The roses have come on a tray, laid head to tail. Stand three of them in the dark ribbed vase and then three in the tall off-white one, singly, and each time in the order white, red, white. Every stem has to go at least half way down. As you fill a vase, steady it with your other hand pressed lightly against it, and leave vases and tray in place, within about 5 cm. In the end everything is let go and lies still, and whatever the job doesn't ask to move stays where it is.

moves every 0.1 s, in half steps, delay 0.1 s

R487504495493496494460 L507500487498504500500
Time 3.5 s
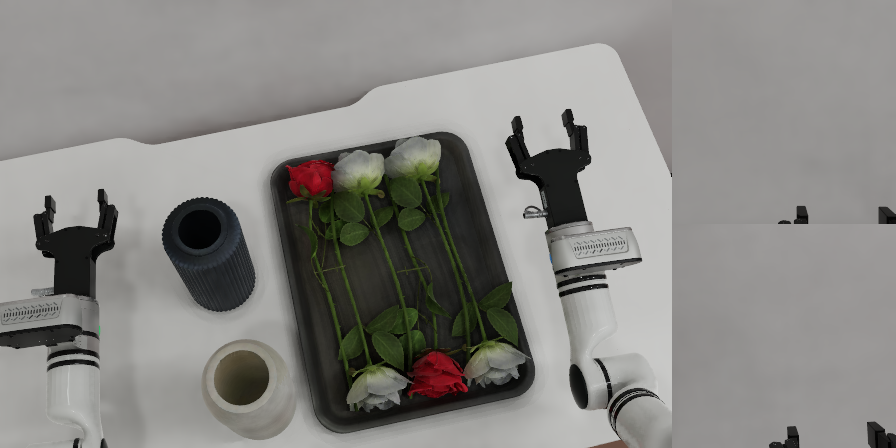C568 R567711374484487598599502516060e585680260 L418722350486508599599500514060e441677233

R476506490488492489460 L514500475498510501500
R464508479477488482470 L518500459495516503500
R455512475470486479489 L520500449493522503500
R446512469461486481500 L524500440491526504500
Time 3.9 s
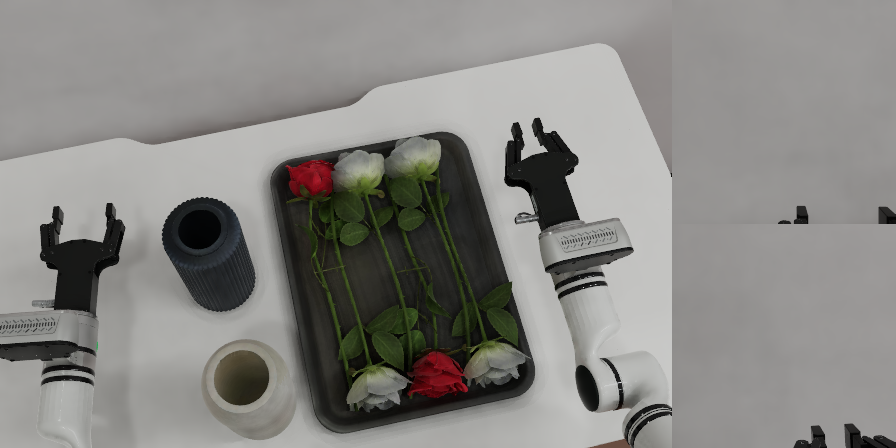C568 R560714372477502597597494523020e590681251 L422722345495510599600500505060e437677225

R442516466457486482500 L527500437488528506500
R441514463456490488500 L533500438488530506500
R441516462454494487500 L535500438488530506500
R440518459451498491500 L540498442488530506500
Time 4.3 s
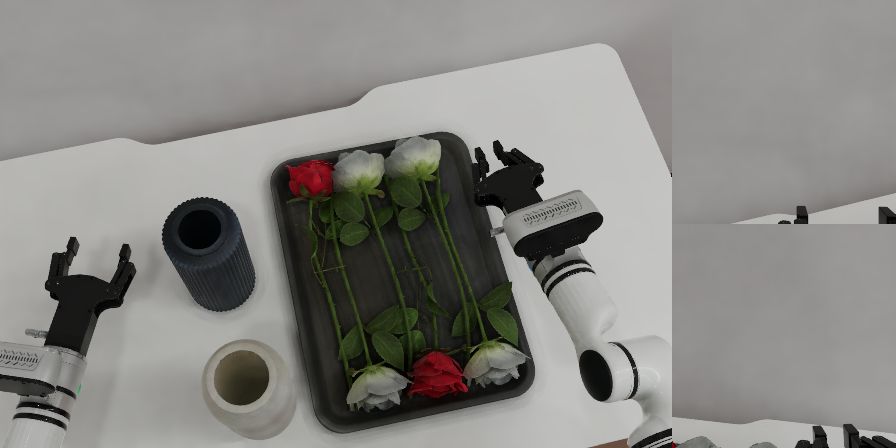C568 R548718365471535589593490534019e587682241 L429722332515518597599502485060e426672213

R440518459453500491500 L543498446488530506500
R437518463456498486500 L550498454489530504500
R429520461453502491500 L553498457487528503500
R431522461453502489500 L550496471488526506500
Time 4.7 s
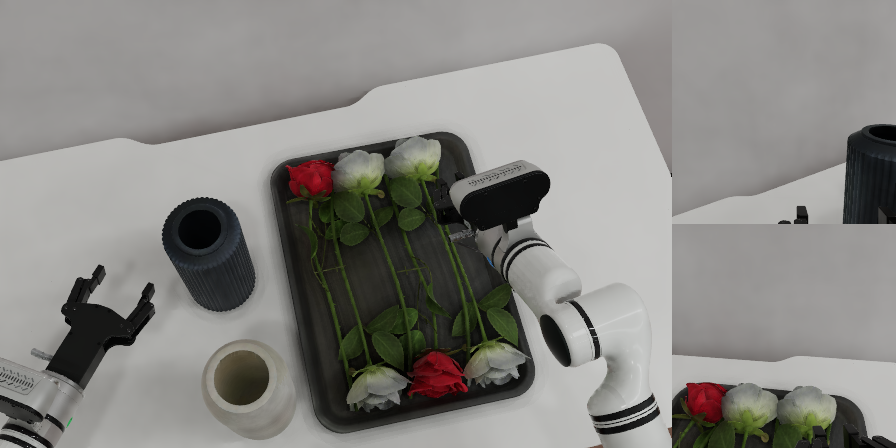C568 R536724356475566571594497535019e577682251 L438722322534527590593501464060e417664209

R435526462455504489500e456472609 L543496483491524504500
R437534463454506487500 L530498497493518503500
R440536465455506483500 L521498505495512503500
R449534474460502485500e449438595 L511498505498506501500
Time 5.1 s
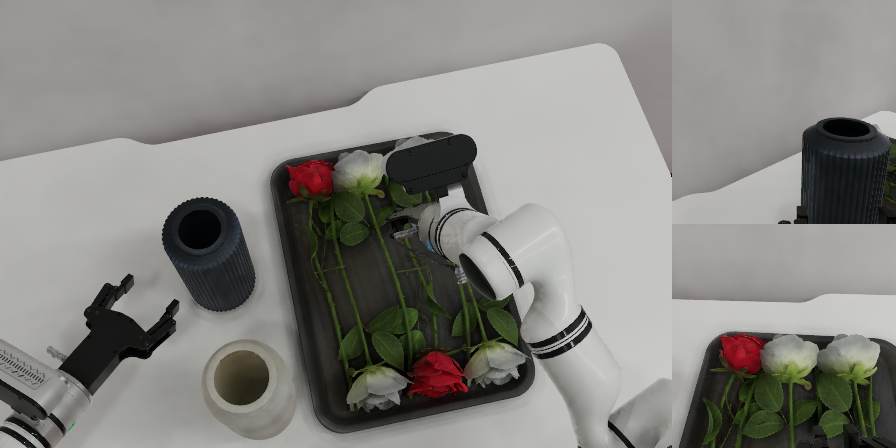C568 R523730348485588545595501531019e568676272 L446722319546533582587500451060e411658212

R459532482464498485500e461430587 L504498501
R488522499477498486500
R491514502485500494500
R498508501492500498500
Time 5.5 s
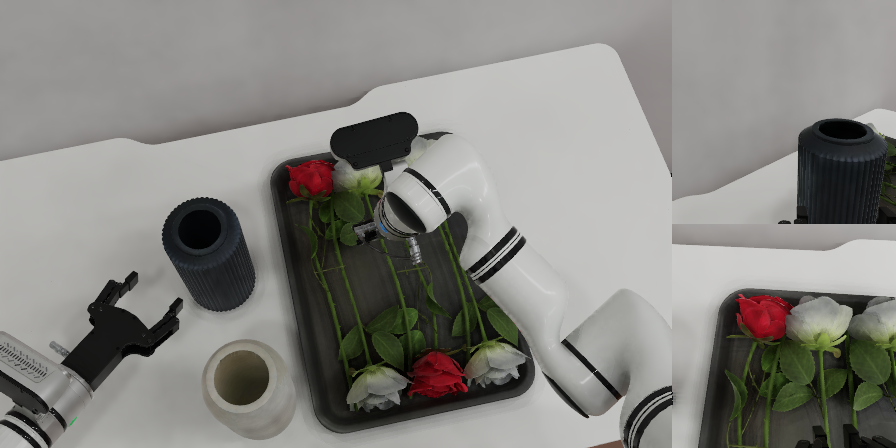C568 R516736344492597524595500531019e559665286 L447722320547534581587500450060e410658213

Re503488513
Re506492510
hold
hold
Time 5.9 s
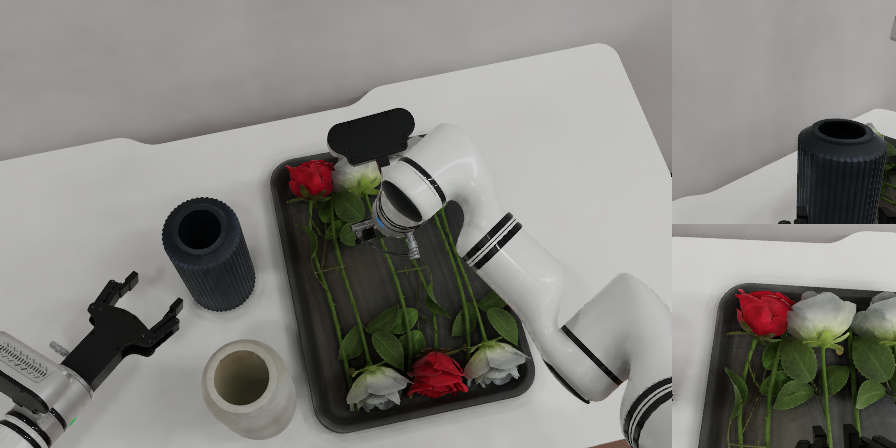C568 R516737344493597522595500531019e559663289 L447722320547534581586500450060e410658213

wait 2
R502504500 L505500503
R504508499498500500500 L511500505
R505510497 L515498506
R505510497 L517498506
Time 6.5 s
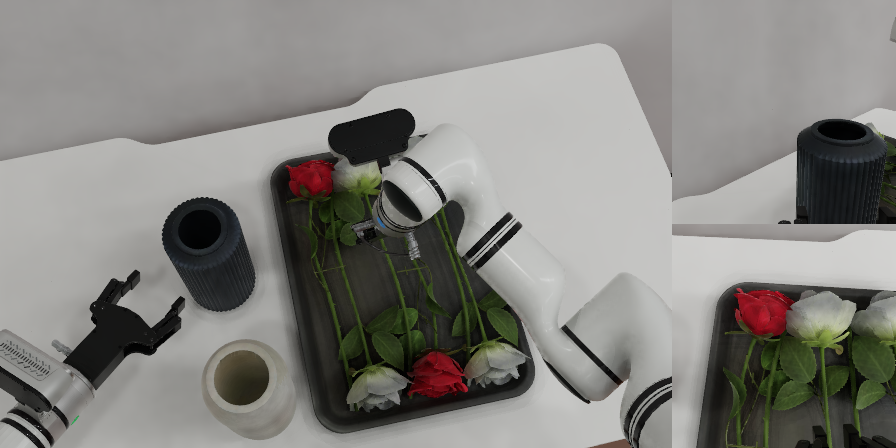C568 R517738344493597522595500531019e559662289 L448722320547534581587500450060e410658213

R502508499498500500500e511488515 L517498508
R505512495e514486518 L517500508
R510510502 L517498508
R506508499499500498500 L515500506
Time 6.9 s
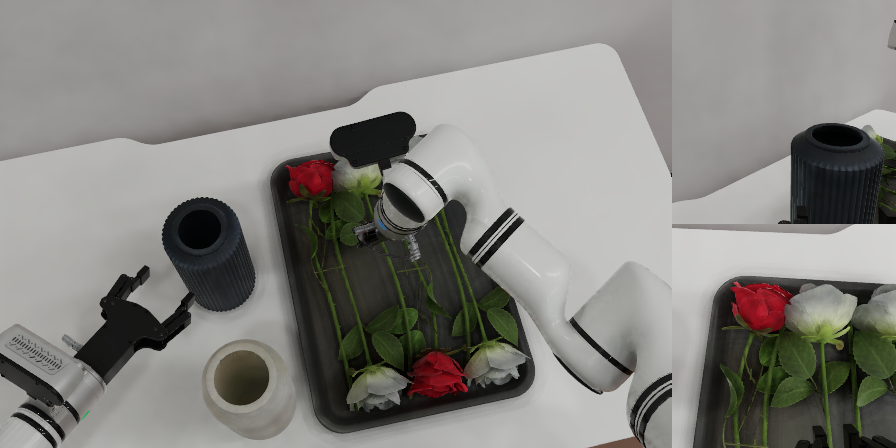C568 R517740344493598521595500531019e560661291 L450721321547534581587500450060e411658214

R507512497 L513498507
R502514500496498499500 L510500511
R500516500e502488511 L511500513
R502514500 L512500511
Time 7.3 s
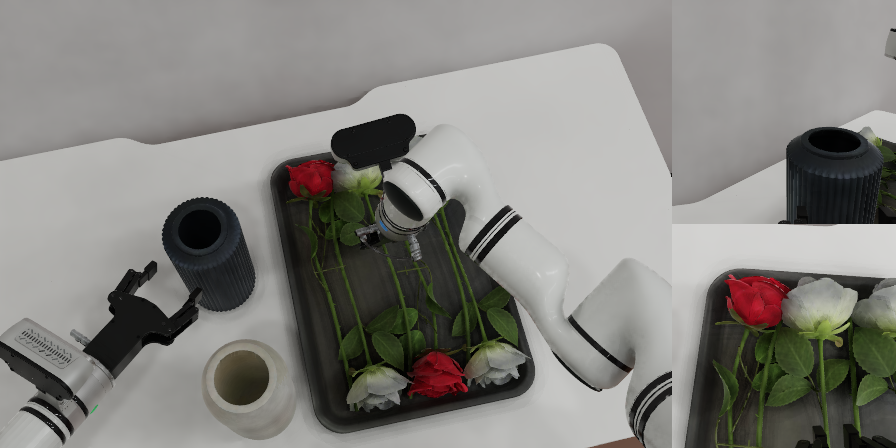C568 R518742344494598519595500531019e560660291 L453721323547534581586500450060e411659215

R506514501499500498500 L508502510
R504510499 L506500508
R500510500 L507500506
R498514500 L503502505
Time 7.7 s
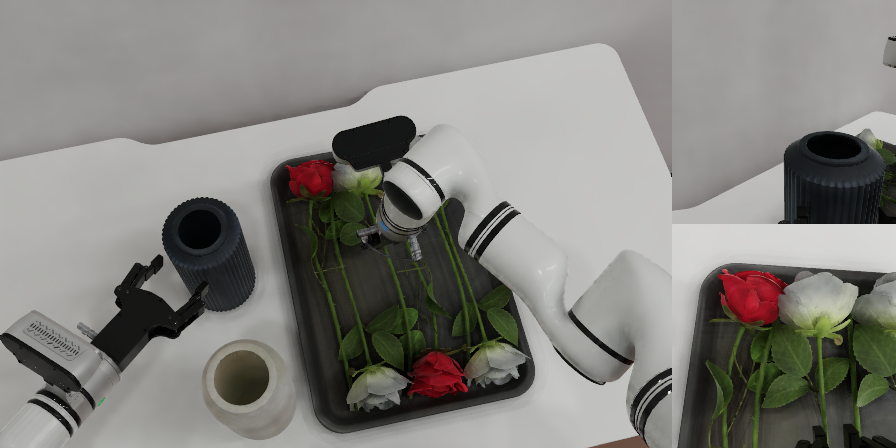C568 R518745344495598518595499531019e560659292 L454721325547534581586501450060e412659216

R498516500 L504500507
R498514500e498488508 L504500507
R498514500e500488510 L504502507
R503510503 L503502505
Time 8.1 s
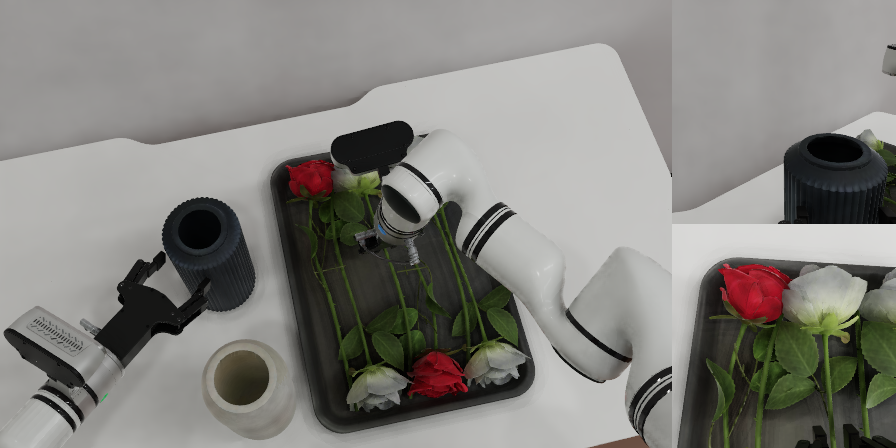C568 R518748344494598517595500531019e559658293 L455721326547534581586501449060e412660217

R501510502
R500512502 L501502502
R498514500
R498516500 L501500502
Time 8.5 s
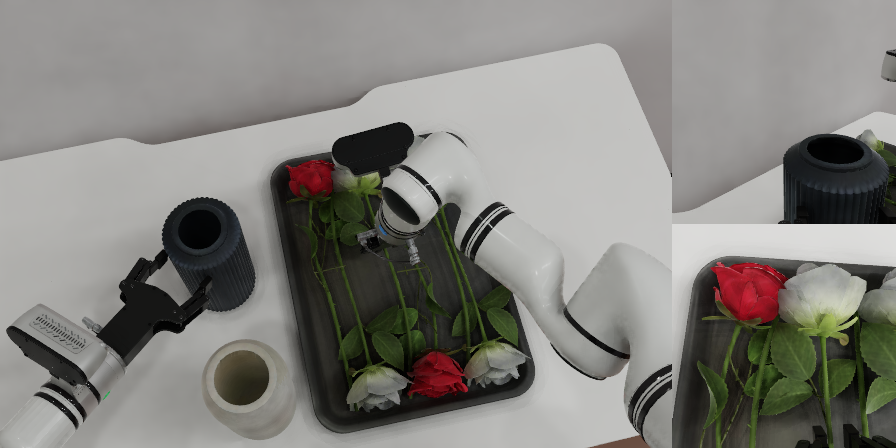C568 R518750345495598518595499531019e559658293 L455721326547534581586501449060e412660217

R496516499 L501500504
R498510500
R498504500e494490507
Re499490506
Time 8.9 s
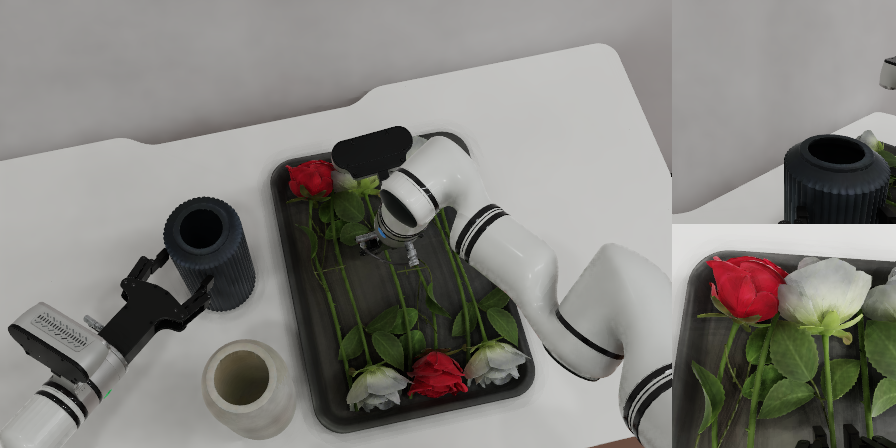C568 R518752345495598517595500531019e557657293 L456721327547534581586500449060e412660218

hold
hold
hold
hold
R500500500498500500482
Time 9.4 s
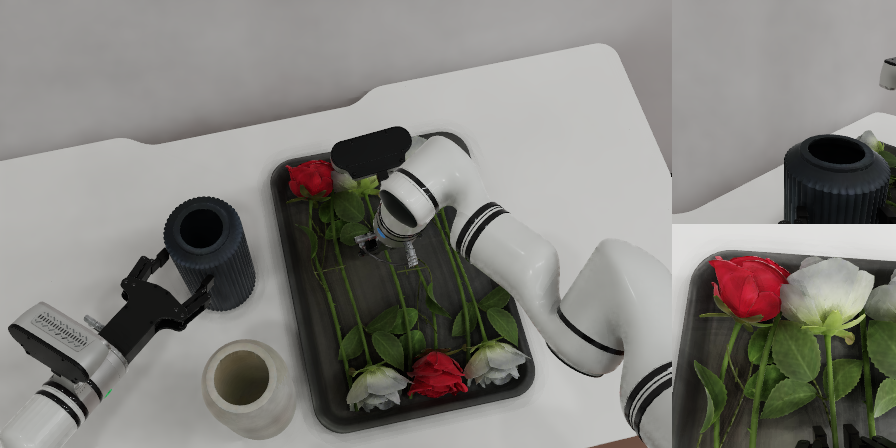C568 R518752345495598518595500531019e557656294 L456721327547534581586500450060e412660218

R500500500498500500482
R498500500500500500491
hold
R500482498
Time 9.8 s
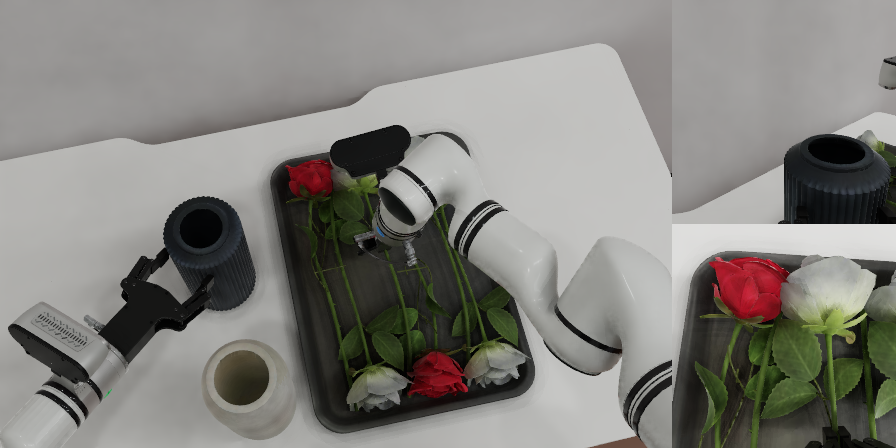C568 R518752345495598517595500531004e557656294 L456721327547534581586500450060e412660218

R500464498500498502500
R496434501504492507497
R493416496508488510497
R481400495515478516497e579496512 L502500500
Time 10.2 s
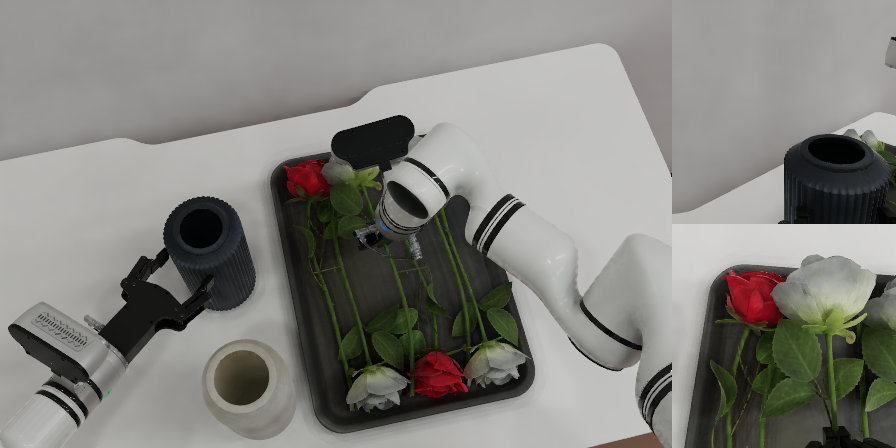C568 R517743344491598518594502534004e564657295 L456721327547534581586500450060e412660218

R473394492518472521497e582490511
R469396491519468523497
R465400490521468523498
R459404490523468524498
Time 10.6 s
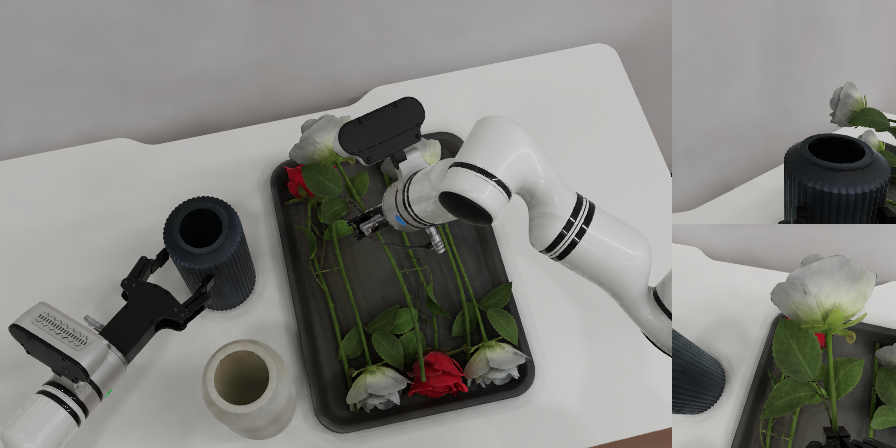C568 R510721343472592527584510554003e579656296 L455721327547534581586500450060e412660218

R457406490526466522497
R451406491527468523498
R448408492528470521498
R445410491528472521498
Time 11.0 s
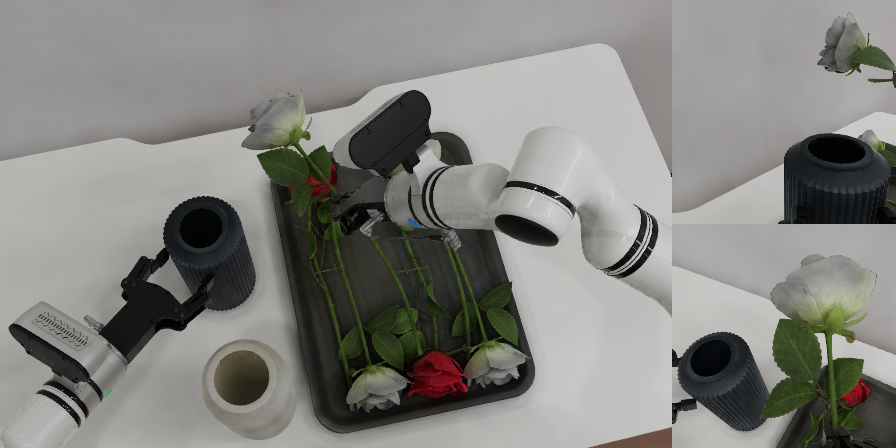C568 R501702341451580534567510574003e588655295 L456721327547534581586500450060e412660218

R443410491530472521498
R439412490532474522498
R437414489534476522498
R433414488533480524498
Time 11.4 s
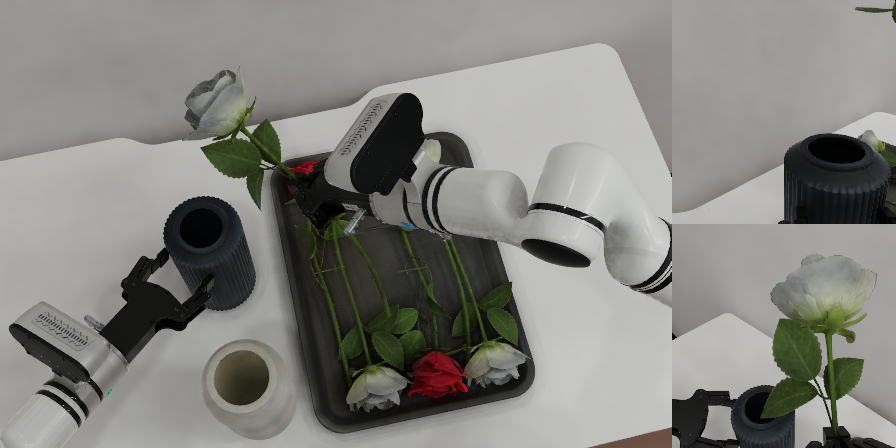C568 R489684339432563539549500587003e590656294 L456721327547534581586500450060e412660218

R429416487533482524498
R426420485535486525498
R424422484535488527498
R421426479532490528498
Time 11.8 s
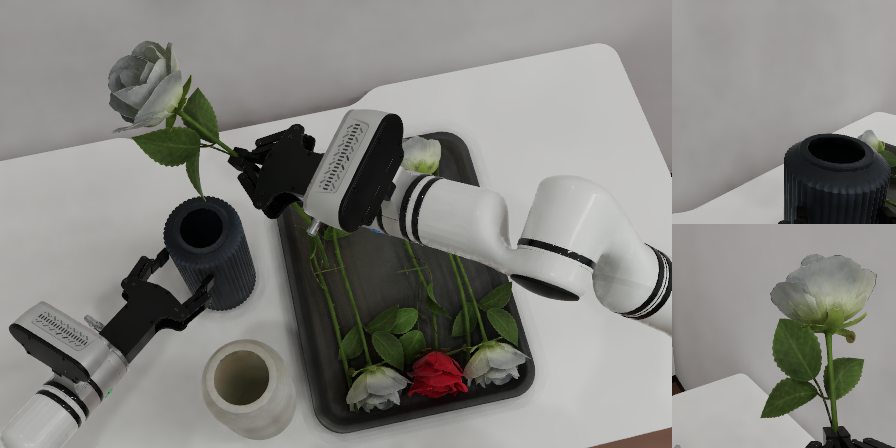C568 R474666337419539543541484590003e587660291 L456721327547534581586500450060e412660218

R420430481532494530498
R424446482527498527498
R432460484521500525498
R448478486514500520498
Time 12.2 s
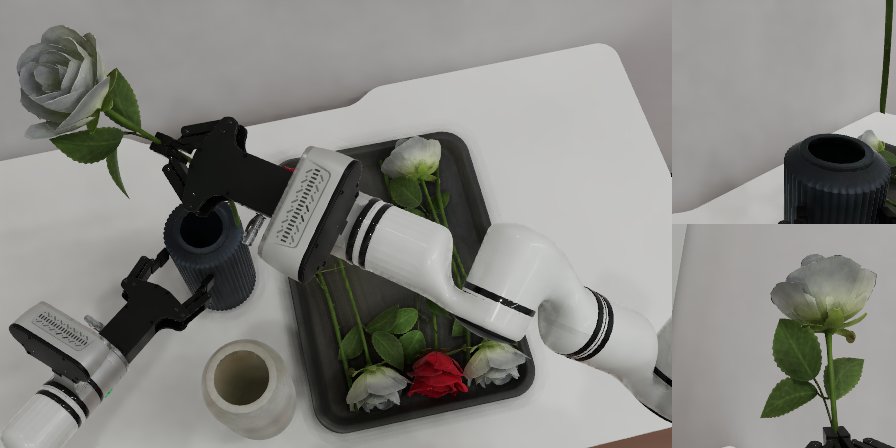C568 R459652333412511546542473586003e577668285 L456721327547534581586500450060e412660218

R462494489507500512498e475512486
R481500495e491498502
R490500498
hold
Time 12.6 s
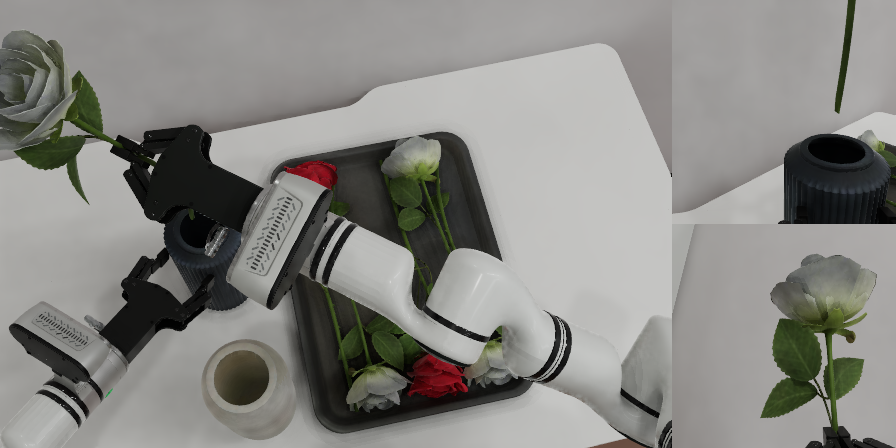C568 R452650331412502547544472585003e572672281 L456721327547534581586500450060e412660218

hold
hold
hold
R504514499 L500500502
R509530498
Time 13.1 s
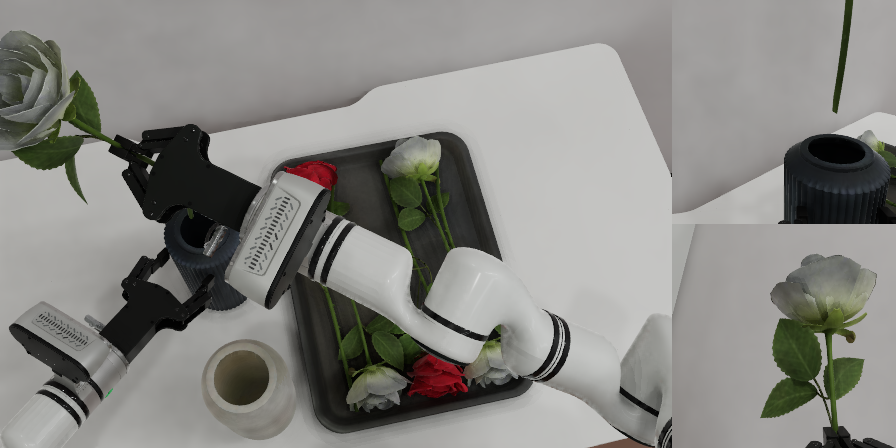C568 R452650331412501547544471585003e572672281 L456721327547534581586500450060e412660218

R506552499
R500560498500500498498 L500500502
R497576495e508516473
R497586497e504518466 L500502502
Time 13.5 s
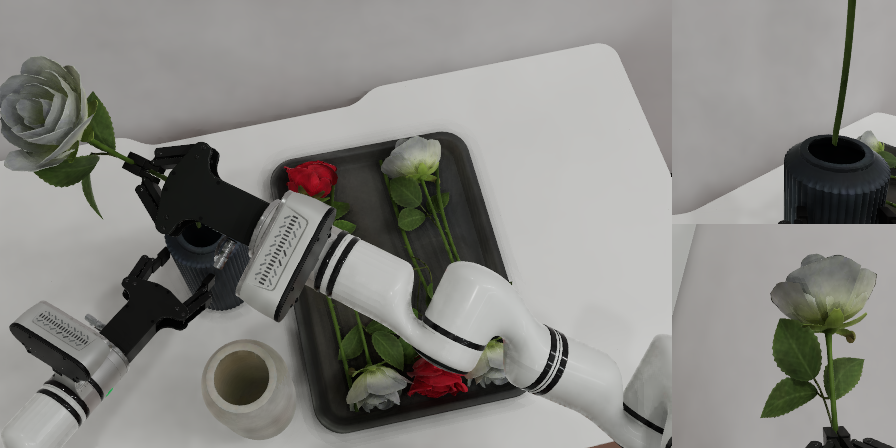C568 R453659331412501547544471585003e574675276 L456721327547534581586500450060e412660218

R497602497503500497498
R498608500 L500502502
R506614501
R513612505502500499498
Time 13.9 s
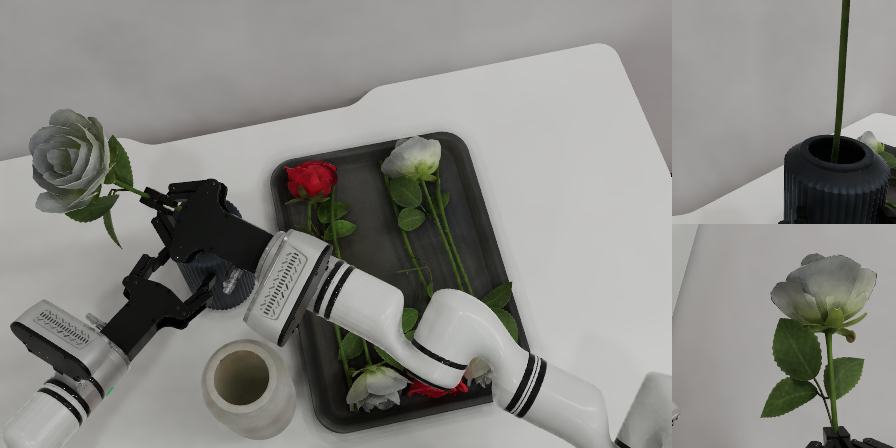C568 R453679331412501547544469584003e574678269 L456721328547534581586500449060e412660218

R517598508
R518584510
R514560509
R510546509
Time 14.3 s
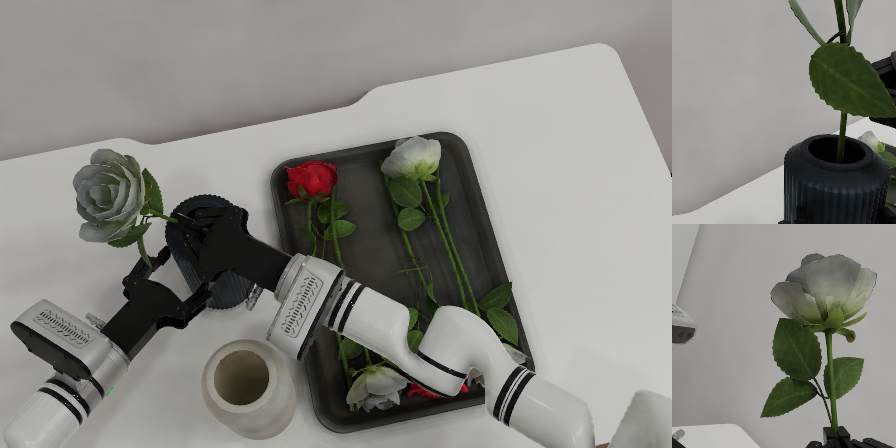C568 R456698333412501547544467584003e571679266 L456721328547534581586500450060e412660218

R505528503 L500500502
R504522501
R500510500
R496504499
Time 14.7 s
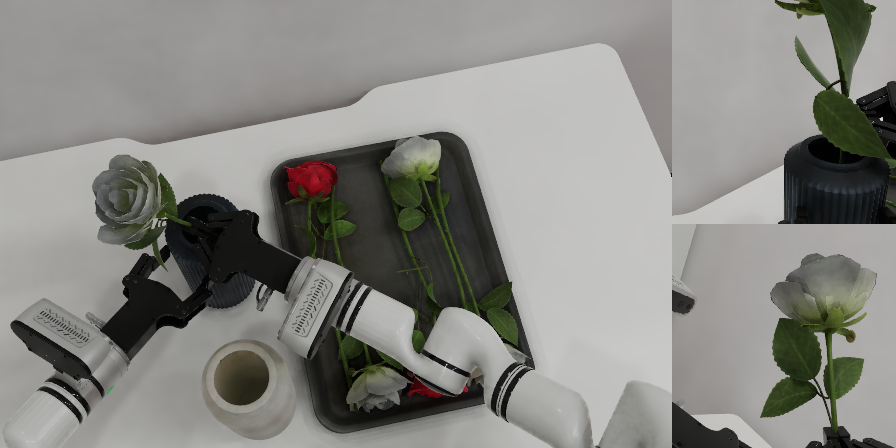C568 R458704335412501547544468584003e570679267 L456721328547534581586500450060e412660219

R497498497
R497500495
hold
hold
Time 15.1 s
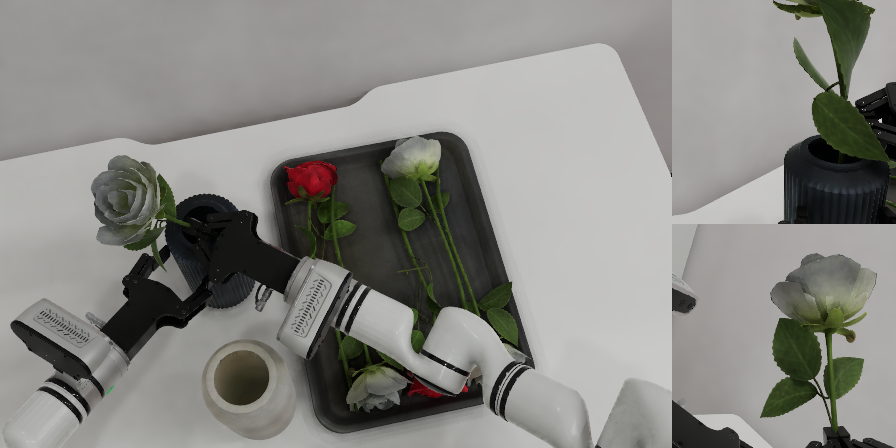C568 R457704334412501547544468584003e569679268 L456721328547534581586500450060e412660219

hold
R500500498500500500529
R502500499500500500529
R502500500500500500522
R502500500500500498505
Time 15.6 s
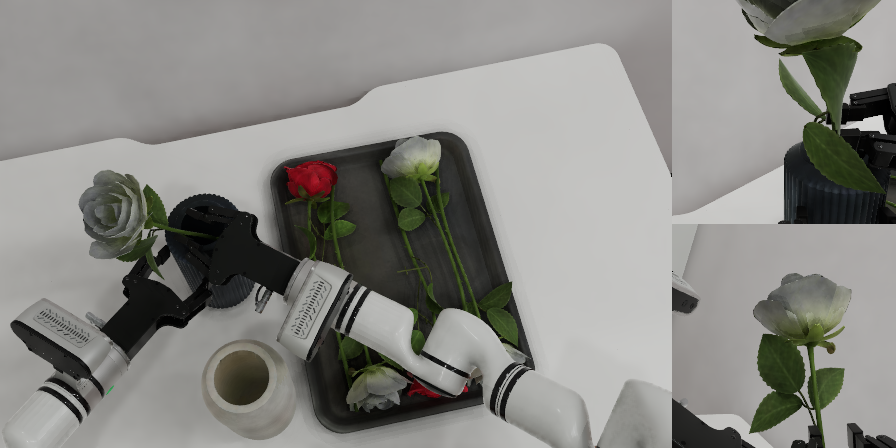C568 R458704334412501547544468584028e570679268 L456721328547534581586500450060e412660219

hold
hold
hold
hold
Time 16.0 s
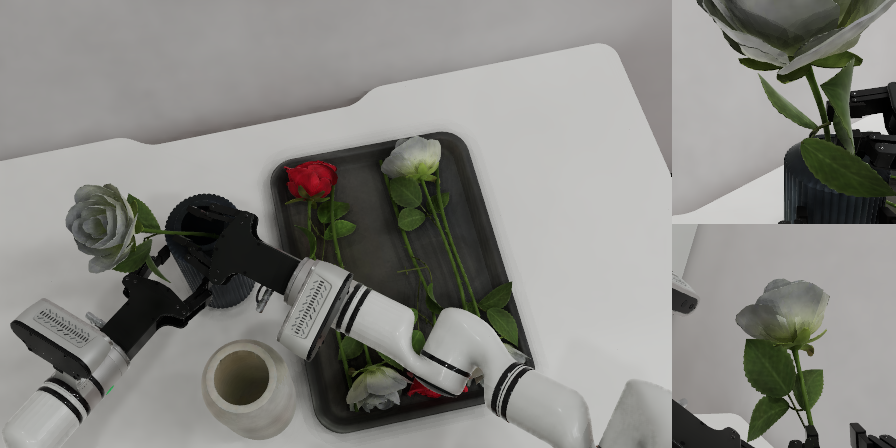C568 R458704334412501547544467584031e571679267 L456721328547534581586500450060e412660219

R519502490
R539502481498502500500
R564510474487510493500
R577514469478516489500
R572518474469522484500
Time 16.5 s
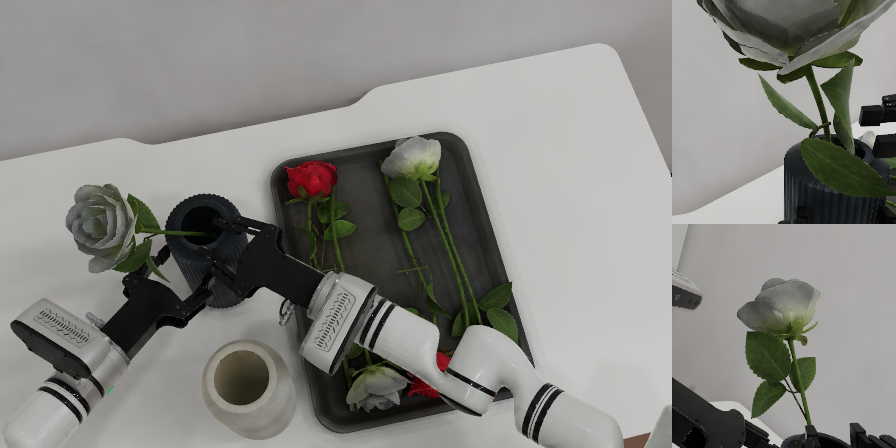C568 R467705330414508550546471584031e579681260 L456721328547534581586500450060e412660219

R561524484463528481500
R547526491461528481500
R538528495461528481500
R535532500461528481500
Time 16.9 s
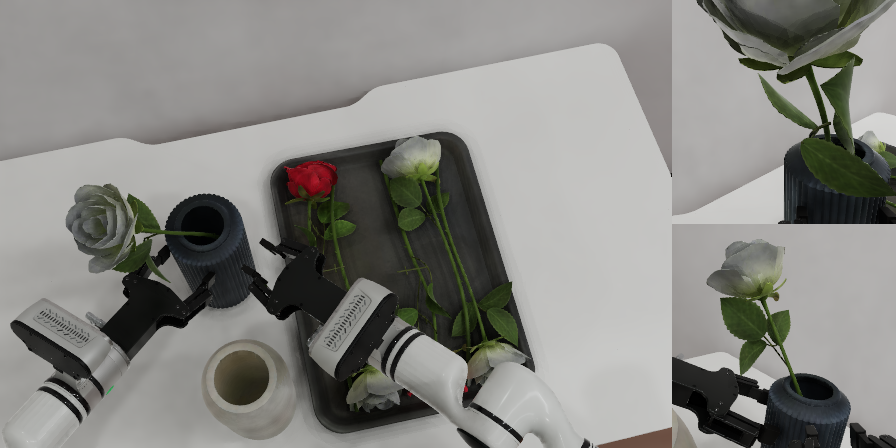C568 R479712326427534560558485580031e582683247 L456721328547534581586500450060e412660219

R533534501463528481500
R527536500466526478500
R523536499464524477500e471486598
R522538501464522477500
